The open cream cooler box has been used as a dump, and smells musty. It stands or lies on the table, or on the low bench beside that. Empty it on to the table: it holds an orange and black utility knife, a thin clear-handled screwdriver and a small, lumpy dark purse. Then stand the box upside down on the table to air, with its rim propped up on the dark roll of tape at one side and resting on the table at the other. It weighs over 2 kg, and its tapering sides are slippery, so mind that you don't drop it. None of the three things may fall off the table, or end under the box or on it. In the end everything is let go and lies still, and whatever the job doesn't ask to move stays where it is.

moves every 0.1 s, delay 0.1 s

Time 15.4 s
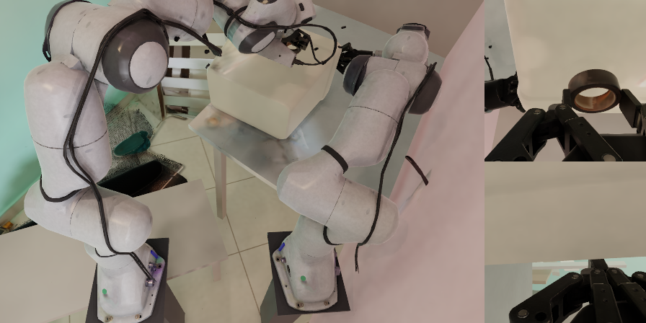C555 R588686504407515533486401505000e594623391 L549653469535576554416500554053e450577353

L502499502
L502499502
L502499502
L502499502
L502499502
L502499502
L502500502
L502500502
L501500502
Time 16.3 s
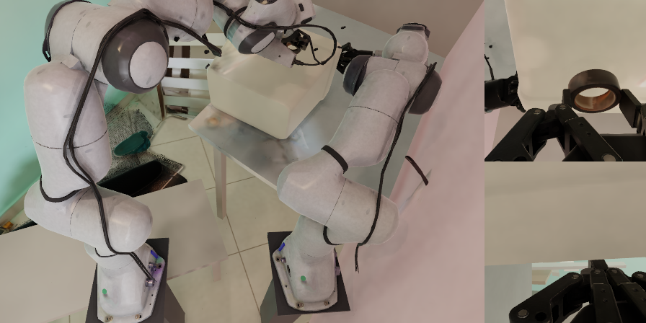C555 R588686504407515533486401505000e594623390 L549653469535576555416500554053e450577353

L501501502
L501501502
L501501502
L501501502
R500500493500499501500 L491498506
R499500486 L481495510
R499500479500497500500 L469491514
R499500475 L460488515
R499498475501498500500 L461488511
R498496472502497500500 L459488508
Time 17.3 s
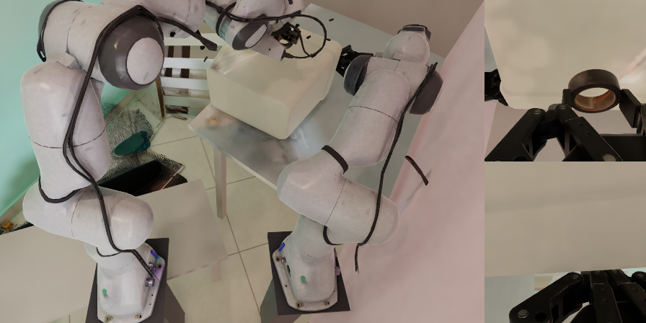C555 R588687500406515530487401506000e595623390 L540651477536576555416501554053e447576354

R497496466502496500500 L458489504
R497496461501495500500 L456489503
R496496467501496500500 L467492498
R495496467501496500500 L466496500500502502490
R495496466502496500500 L466500501499503502490
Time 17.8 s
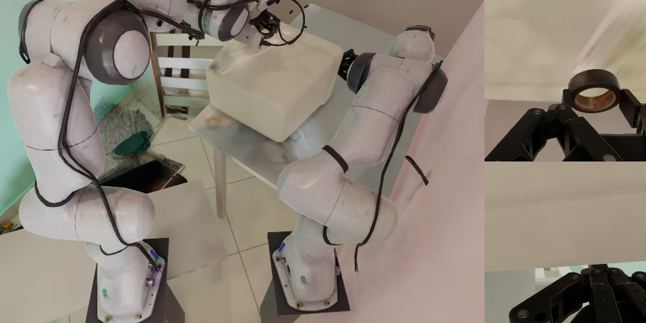C555 R589687493405515526486401506000e595620389 L526647482536575555416501554053e442575353

R494496462502495500500 L460502504499504502490
R494496468502496500500 L468502502499503502490
R494496467501496501500 L468507503498503503490
R493496465501496501500 L469510503498504503490
R493496461502495500500 L466514506497506502490
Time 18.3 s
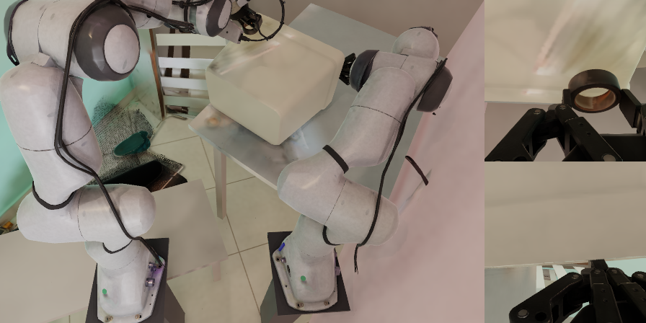C555 R588687486403515521486401505000e596618387 L513648487537576554418500557053e438575353

R493496467502496500500 L474513503497505502490
R493495467502496500500 L474516507497505502490
R493495465502496500500 L474518509496506501490
R492495462502495501500 L471520512496507501490
R493495467502497501500 L479515510497506500490
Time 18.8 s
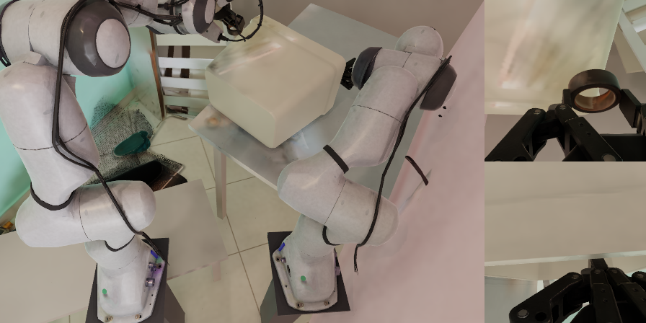C555 R588687477402515516486401504000e596614386 L499653492538577551421498562053e433575355

R492495467502497501500 L478514513497506500490
R492495465502496500500 L478513515496507499490
R491495461502495500500 L474514518496508500490
R491495467502496500500 L482510516497506499490
R491495467502496501500 L481511517497506499490
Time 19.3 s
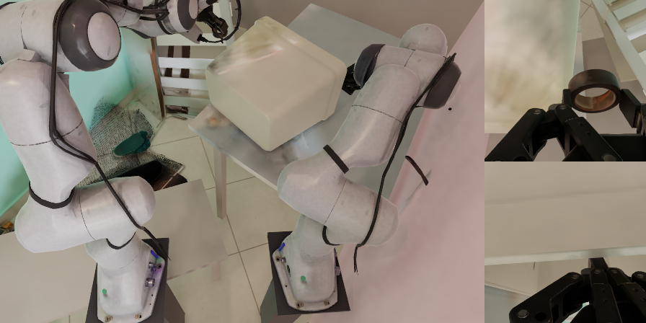C555 R588687469402515511485401504000e596612384 L485658497538579547425497566053e427578359

R491495465502496501500 L480513517497507498490
R490495461502495501500 L475515519496508499490
R491494467502497501500 L482511516497507498490
R491494466502497501500 L480511517497507498490
R490494465502496501500 L478512518497507498490
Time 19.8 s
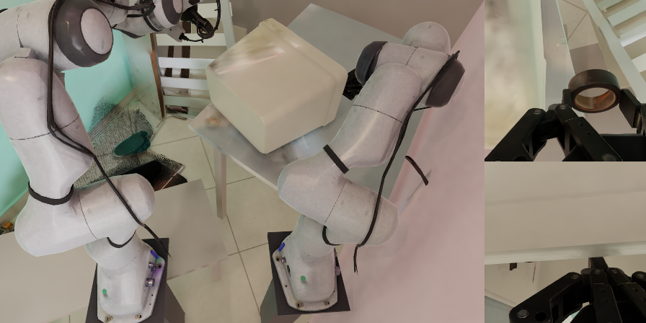C555 R587687462401515506486401503000e595609383 L474663503540580544429497570053e421582365

R489494461502495501500 L474514519496508499490
R488494456502494501500 L470515522496508499490
R487493452502494501500 L467516524497508499490
R488493459503495501500 L477513519497506499490
R487493457503495501500 L488510513498505499490
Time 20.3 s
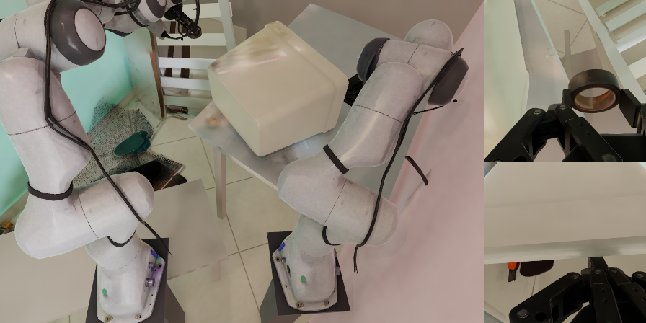C555 R585688452401515499485401503000e595606381 L462667509543581539434498575053e416588370

R486492454503495501500 L499506507498503500490
R485492449502494501500 L504503503498503500490
R484492446502493501500 L506501500498503501490
R483492445503493501500 L506501500498503501490
R482492445503493501500 L505501501
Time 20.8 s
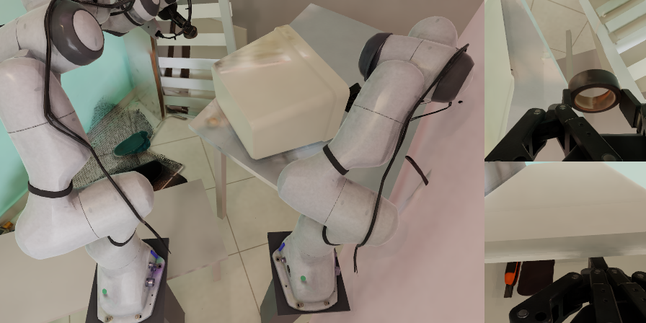C555 R584688439402515491485401502000e594602379 L461668511545581537436500577053e414591372

R493489464503495501500 L503502502
R505486482503497501500 L501503502
R513480504503499501514 L500503501
R518476518503499501506
R520477525503499500505
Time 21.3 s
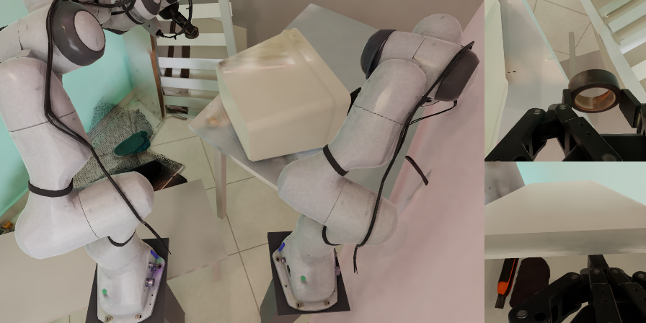C555 R586684434402515487485401500013e594599378 L461669511545582536438500578053e414592373

R512477535503499500521
R502478542502499500528 L500498499
R495477547502500501526
R493483538502500502514
R491482537503500502527
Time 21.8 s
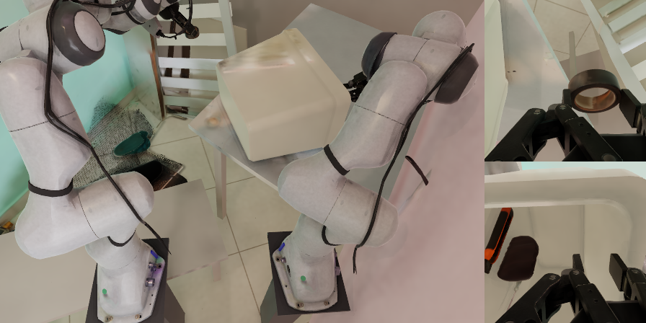C555 R589675446403519486481402499034e595602379 L462669511545582536437500578053e414592373

R490482537503500502526
R488480538502501501524
R488481536502500501511
R490486526
R491488523502500502518
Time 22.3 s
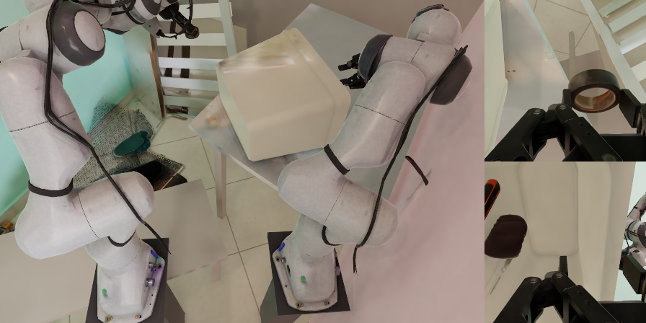C555 R587670457403521486479402498060e595605381 L462669511545582536437500578053e414592373

R492490521502501503518
R492490521502501503517
R493490519502501503500
R493491517502501502500
R493491516502501502500
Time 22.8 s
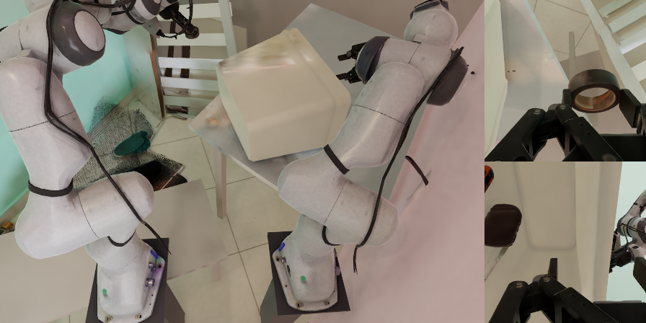C555 R586667461403521486479402497078e594607382 L462669511545582536437500578053e414592373

R492491516502501502500
R492491516502501503500
R492492516502501503500
R493494513502501503500
R494495511502501503500
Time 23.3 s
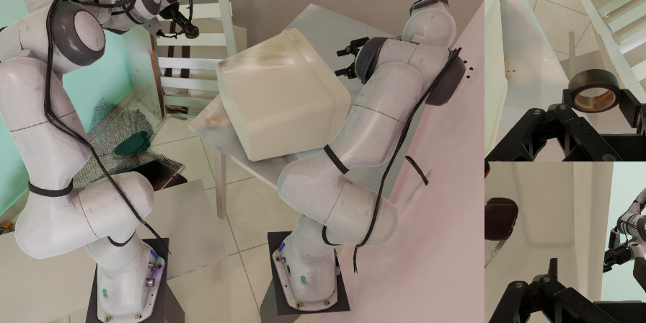C555 R585665464404522486478403497078e594607383 L462669511545582536437500578053e414592373

R495496509501501503500
R495495508501501503500
R495495508501501503500 L499501498
R495495507502501503500 L499501498
R496496506502500503500 L499501498
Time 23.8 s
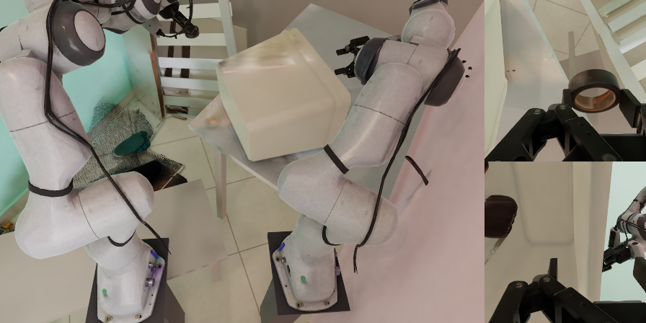C555 R584665465403521486479402496078e594608383 L462669512545582536437500578053e414592373

R497498504 L499501498
R499499502
hold
hold
hold
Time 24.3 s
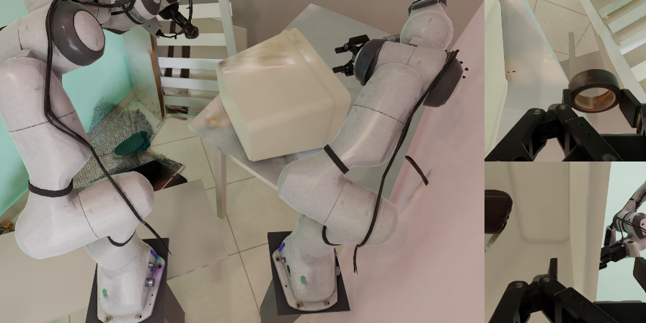C555 R583665466403520486481402495078e595609384 L461669511544582536437500578053e414592373

hold
hold
hold
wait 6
R488502501
R478504501500498500500
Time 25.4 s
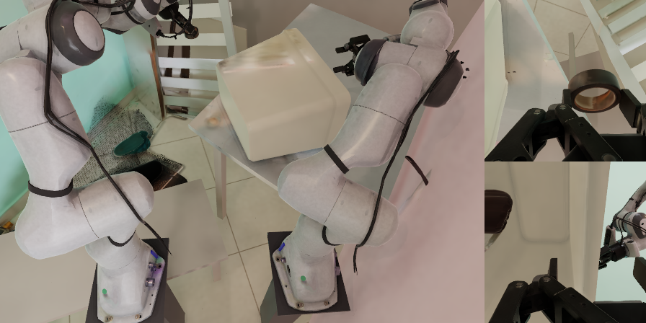C555 R584664466403520486481402495078e594609384 L461669511544582536437500578053e414591373

R467507502
R459511502501498499500
R466510501
R470508497
R474505494
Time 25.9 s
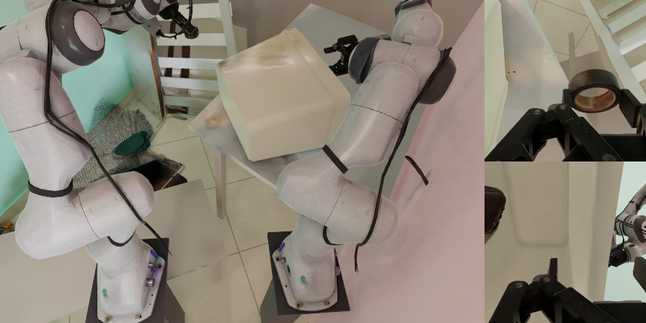C555 R573667469403518482483402495078e591609386 L461669511544582536437500578053e414591373

R476503492
R476503491502501498500
R478502491
R483502491502501498500
R489502492502501498500
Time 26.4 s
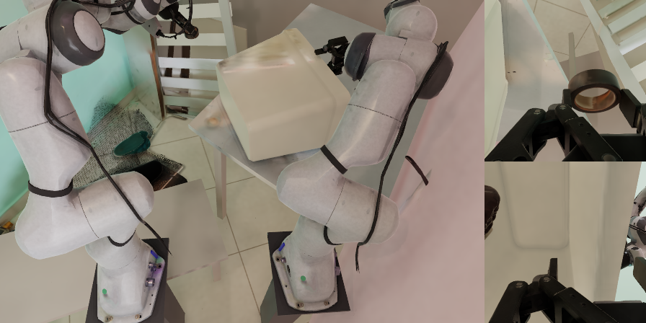C555 R566668468403518482483402495078e588606385 L461669511544582536437500578053e414591373

R493502493502501497500
R495502494502502497500
R496502494502501497460
R496501494502501497460
R495501493501501498460
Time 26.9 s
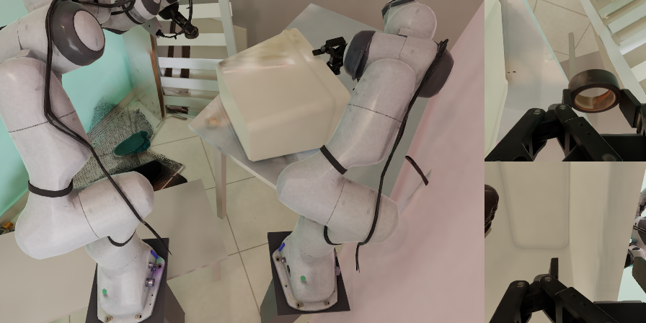C555 R566668468403519483482402493060e587604385 L461669511544582536437500578053e414591373

R496503493500500498460
R497505493499500499460
R497500494499499501465
R497500495499498501466
R498500496499498501466
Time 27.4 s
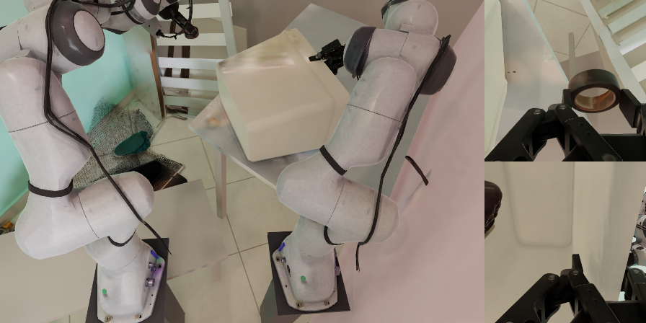C555 R565668467403521485480402493035e586601383 L461669511544582536437500578053e414591373

R498500496
R498500496
R498500496
R498500496
R497495496
R497491496
R496487496
R496482496499498500490
R496482496
R497483497
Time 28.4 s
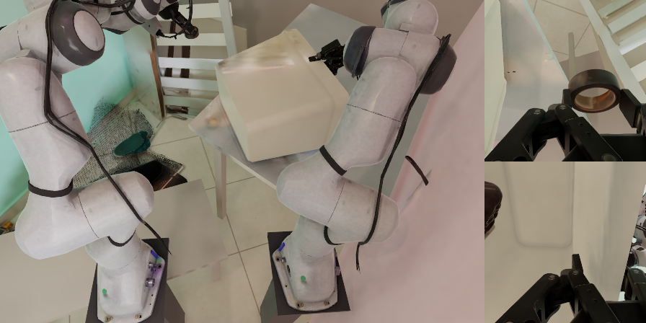C555 R565668467404521484480402493035e586601383 L461669511544582536437500578053e414591373

R498483497
R499484498
R499485498
R499485499
R499485499
R500486499
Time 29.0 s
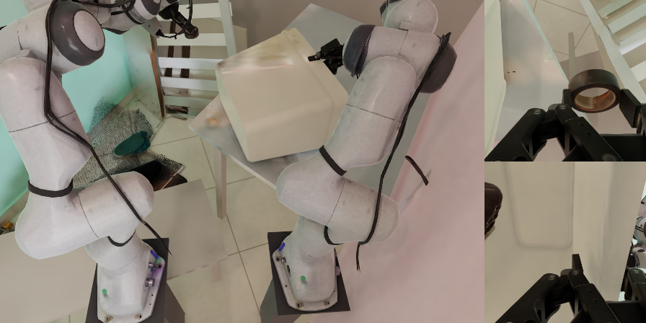C555 R564667466404522484479403493035e585600383 L461669511544582536437500578053e414591373

R501486499
R502488500
R503490501
R503492502
R503494503
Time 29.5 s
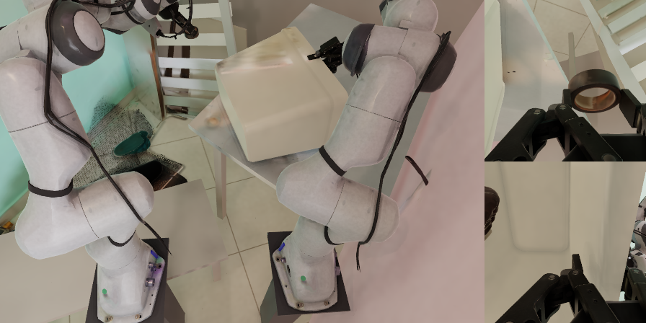C555 R563665465404522482479402493035e585599383 L461669511544582536437500578053e414591373

R503495504
R502496504
R501497504
R500498505
R498498504
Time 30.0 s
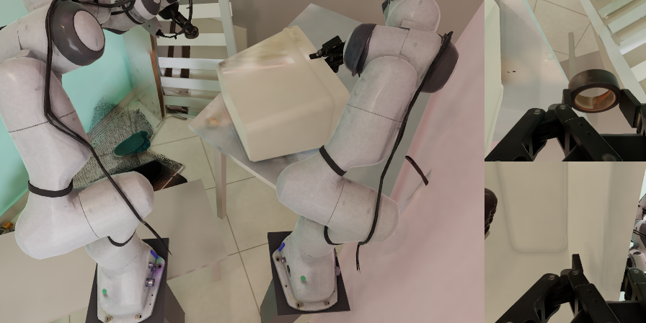C555 R564665465404522482479402494035e585599382 L461669511544582536437500578053e414591373

R498499504
R498499504
R498499504
R498499504
R493497501501501499490
R487496498502501497490
R482492495503501494490
R477490492504501491490
R470485487505501488490
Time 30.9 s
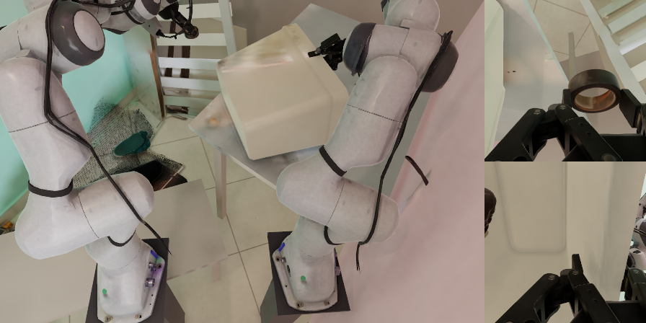C555 R562663467404524483477403492035e583596380 L461669511544582536437500578053e414591373

R466481481505501486490
R463479476506500485490
R463478472506500484490
R461478469506499483490
R460478468507499483490
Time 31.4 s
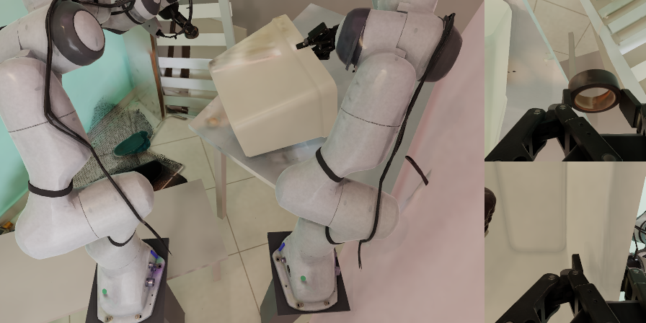C555 R550654465409538486463408488035e574584372 L461669511544582536437500578053e414591373

R459479467507499482490
R458480466507499482490
R471486470506499486490
R473488471506499486490
R473488472506499485490
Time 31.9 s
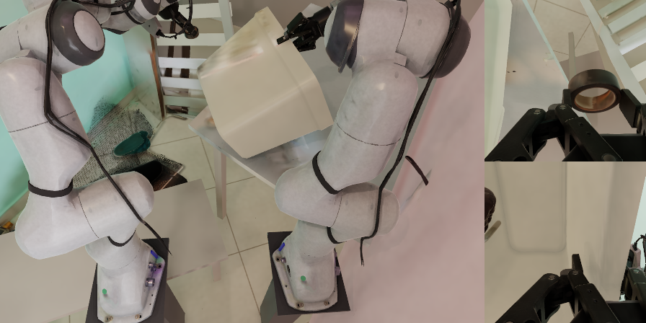C555 R534647459416554488448416483035e564573358 L461669511544582536437500578053e414591373

R483491478506499488490
R479489478507499485490
R476489477508499484490
R483491481507499486490
R479491479508499484490
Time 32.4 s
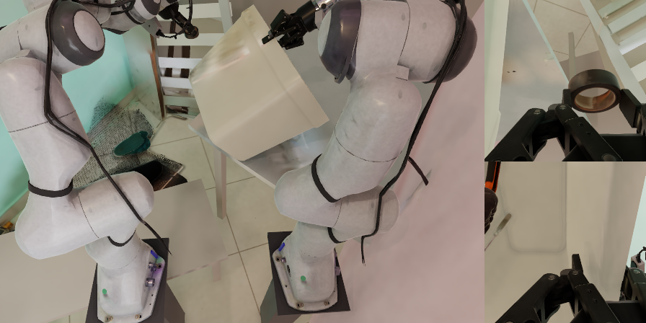C555 R522643454423563490439423480035e559568347 L461669511544582536437500578053e414591373

R476491478508499483490
R474490479509499482490
R473490479509499481490
R474489479509499482490
R477488481509499483490
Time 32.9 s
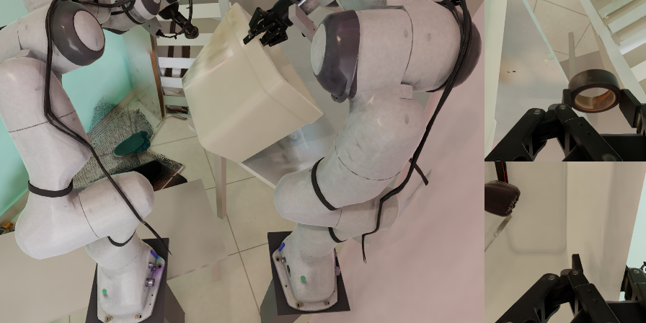C555 R508640448434574493428434478035e554565336 L461669511544582536437500578053e414591373

R483483485510499484490
R488478489510499485490
R493470495511499487490
R497463499512499488490
R499452503513499489490
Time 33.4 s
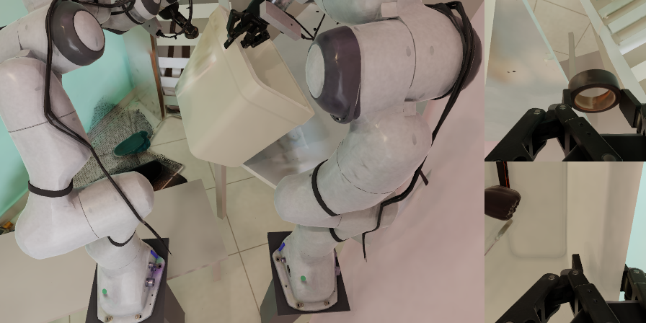C555 R496638440443582491421443478035e551564329 L461669511544582536437500578053e414591373

R499441506515498489490
R504444511515498491490
R508451514514498494490
R512461517514498495490
R515469519513498496490
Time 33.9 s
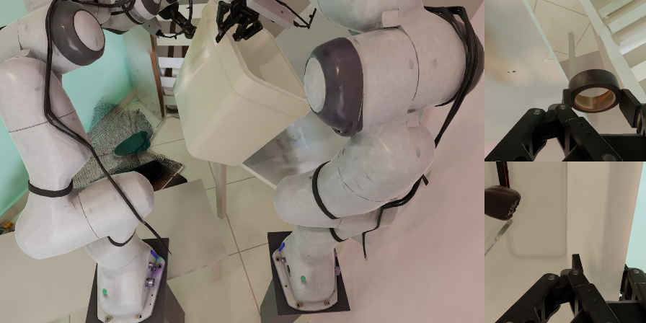C555 R492630437448585492418448478035e550564325 L461669511544582536437500578053e414591373

R515473519513498496490
R515473520513498496490
R514475518512498496490
R511479515510498497490
R506487509507498498490
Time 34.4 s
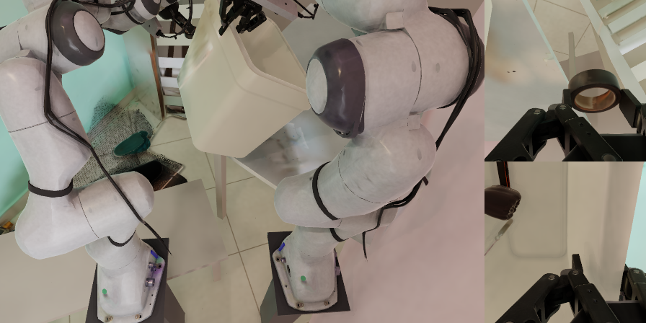C555 R496624441451587499416453473035e551564324 L461669511544582536437500578053e414591373

R500497504504498500490
R497505500
R496509498
R497509499
R499507501
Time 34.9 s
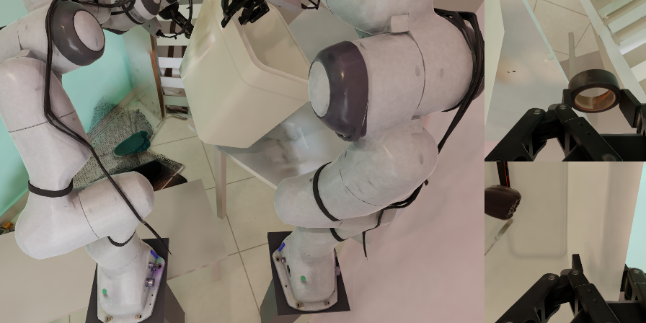C555 R496623441452588501416454470035e551564322 L461669511544582536437500578053e414591373

R500503503
R500500503
R500498504
R499497504
R499497503
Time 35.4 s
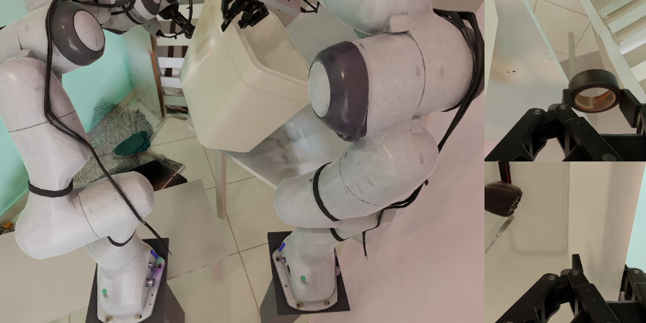C555 R496624441452588501416454470035e551564322 L461669511544582536437500578053e414591373

R499498502
R499498501
R499498501
R499498501
R499498501
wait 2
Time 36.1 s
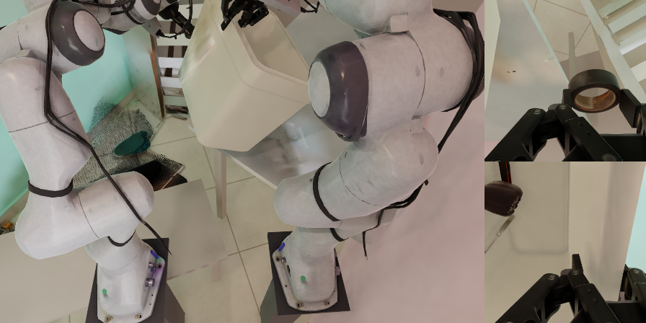C555 R496624442451587502416454470035e551564322 L461669511544582536437500578053e414591373

hold
hold
hold
hold
hold
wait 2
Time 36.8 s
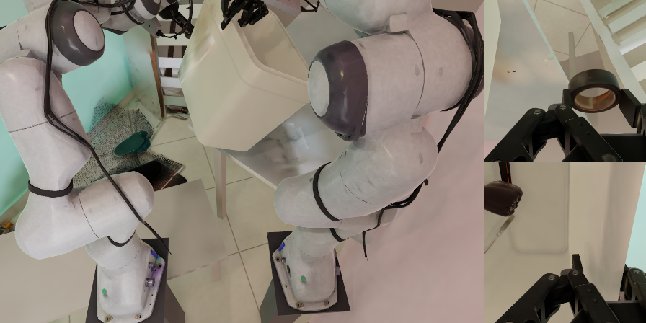C555 R496624442451587501417454470035e551564323 L461669511544582536437500578053e414591373

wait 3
R507500501500504499490
R514501501499508499490
R525501503499515498490
R534501503499521497490
R543502502500527497490
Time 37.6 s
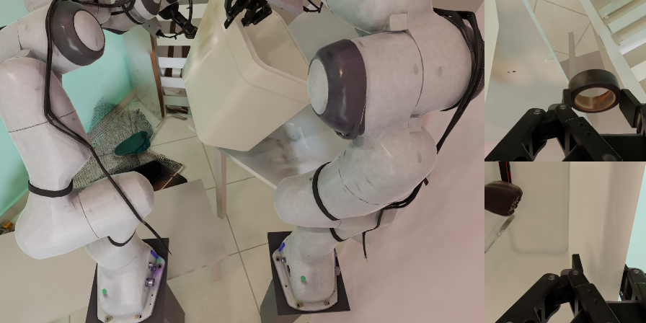C555 R500623444451587503414453478035e551564322 L461669511544582536437500578053e414591373

R549502500501530496490
R552503496501531495490
R554504493501531494490
R555505490500531493490
R555506490500531493490
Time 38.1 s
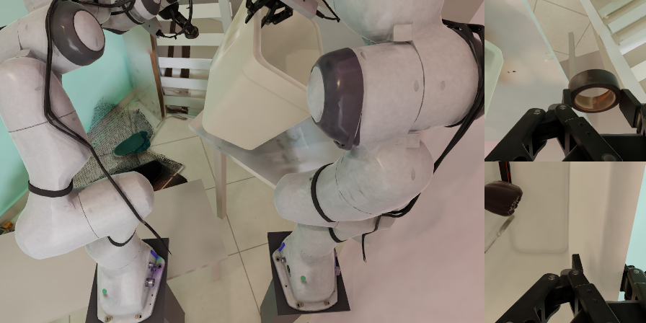C555 R516623448456588518412454509035e550565316 L461669511544582536437500578053e414591373

R556508487500531493490
R556510485501531493490
R543509485501523494490
R543510482502522493490
R544511480502522493490
